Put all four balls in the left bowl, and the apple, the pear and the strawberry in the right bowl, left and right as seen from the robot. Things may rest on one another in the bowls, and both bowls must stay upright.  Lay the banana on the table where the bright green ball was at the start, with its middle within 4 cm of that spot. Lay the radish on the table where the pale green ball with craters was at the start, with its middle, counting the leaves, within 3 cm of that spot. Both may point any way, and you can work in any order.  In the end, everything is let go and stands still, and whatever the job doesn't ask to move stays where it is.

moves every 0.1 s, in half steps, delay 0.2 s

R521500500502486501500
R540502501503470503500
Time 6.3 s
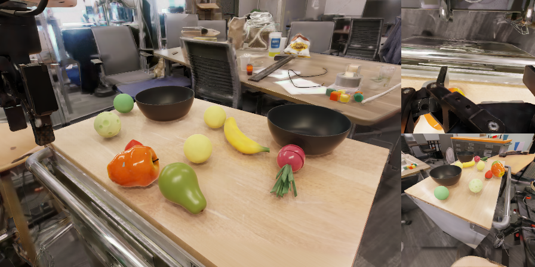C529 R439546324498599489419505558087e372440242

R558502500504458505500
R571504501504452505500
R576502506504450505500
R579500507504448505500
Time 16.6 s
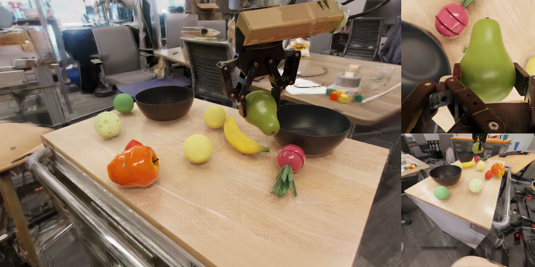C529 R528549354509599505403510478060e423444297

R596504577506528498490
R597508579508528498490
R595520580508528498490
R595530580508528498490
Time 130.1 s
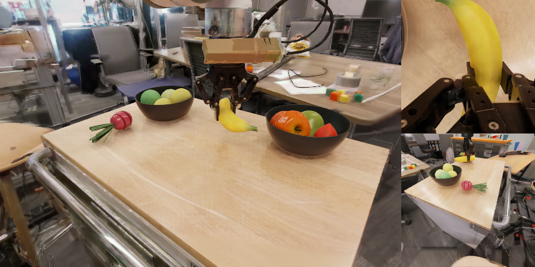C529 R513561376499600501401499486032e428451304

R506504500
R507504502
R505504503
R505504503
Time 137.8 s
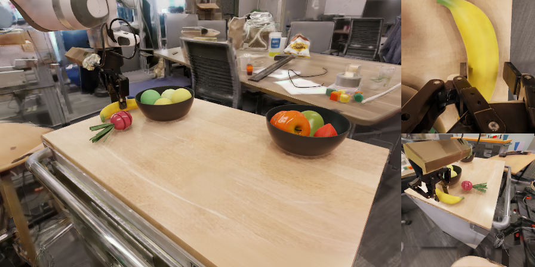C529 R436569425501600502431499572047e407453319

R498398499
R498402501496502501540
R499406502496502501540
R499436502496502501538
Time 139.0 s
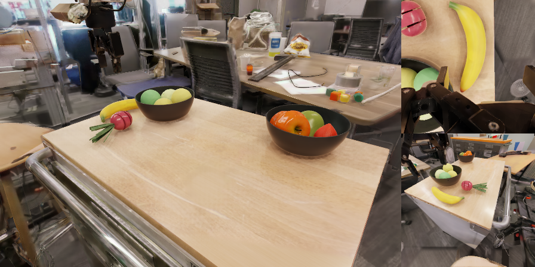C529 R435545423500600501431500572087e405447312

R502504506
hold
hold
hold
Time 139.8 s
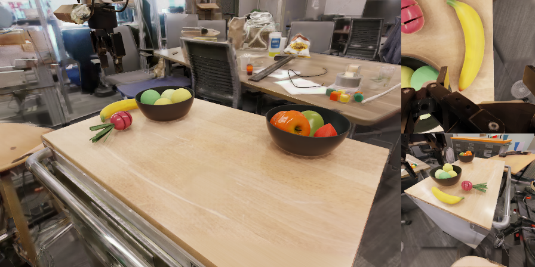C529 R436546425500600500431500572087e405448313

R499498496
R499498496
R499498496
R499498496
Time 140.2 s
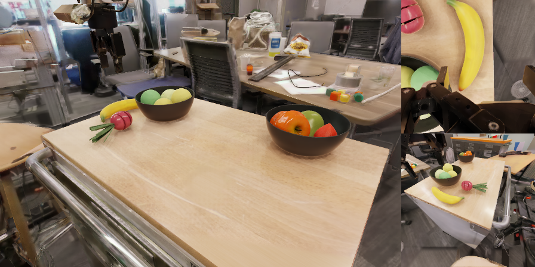C529 R436546425500600500431500572087e405448313

R499498496
R499498496
R499498496
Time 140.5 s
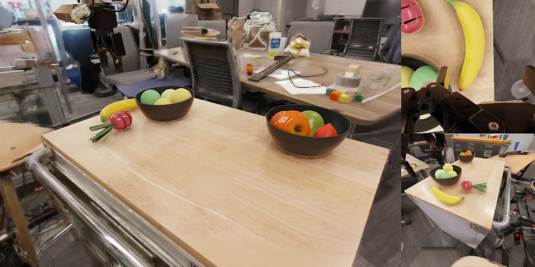C529 R436546425500600500431500572087e405448313

done
